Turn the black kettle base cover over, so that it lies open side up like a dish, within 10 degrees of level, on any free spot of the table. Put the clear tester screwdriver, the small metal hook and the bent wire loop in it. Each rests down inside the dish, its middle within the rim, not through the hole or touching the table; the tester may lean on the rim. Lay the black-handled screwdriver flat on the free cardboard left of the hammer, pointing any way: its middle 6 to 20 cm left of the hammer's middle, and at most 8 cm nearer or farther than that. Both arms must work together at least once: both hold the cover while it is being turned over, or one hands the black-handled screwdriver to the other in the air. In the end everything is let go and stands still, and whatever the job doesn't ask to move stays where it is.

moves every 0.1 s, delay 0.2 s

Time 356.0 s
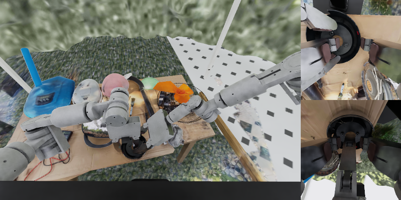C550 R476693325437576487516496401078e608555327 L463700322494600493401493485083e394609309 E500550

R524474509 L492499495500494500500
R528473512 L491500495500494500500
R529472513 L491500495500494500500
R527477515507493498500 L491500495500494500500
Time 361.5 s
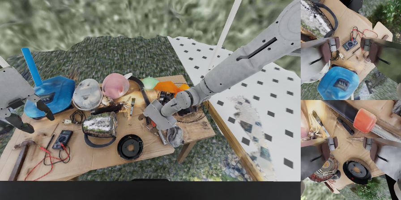C550 R493692358468590528567543440100e570522313 L362644331515598486431501428083e321576281 E500550

hold
hold
hold
R500501500
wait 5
R500501500
R500502500
hold
hold
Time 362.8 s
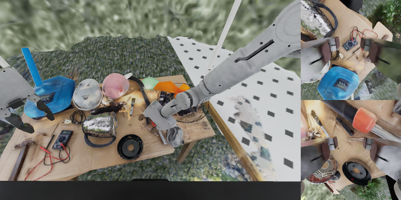C550 R493693358468590528567543439100e570523313 L362644331515598486431501428083e321576281 E500550

hold
hold
hold
R500501500
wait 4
R498500498
R496500496
R495500496
R494500495
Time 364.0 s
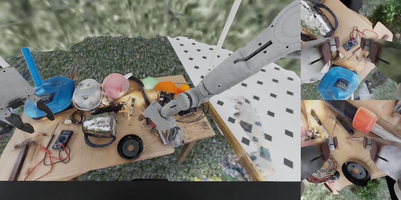C550 R492693358468590529568543440100e569524313 L362644331515598486431501428083e321576282 E500550

R494500495
R495500495
R498500497
hold
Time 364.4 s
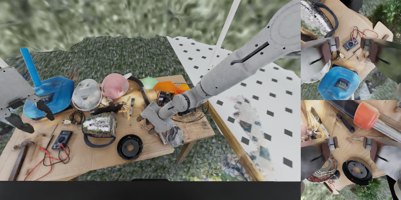C550 R489693357468590529568543440100e566523312 L362644331515598486431501428083e321576281 E500550

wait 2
R497500498
R495500497
R494500496
R494500496
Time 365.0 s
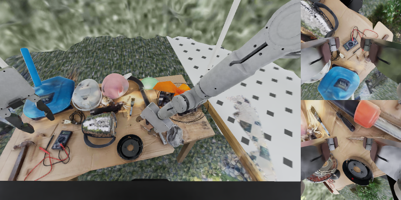C550 R488693356468590529568543440100e565523311 L362644331515598486431501428083e321576281 E500550

R497500498
hold
hold
hold
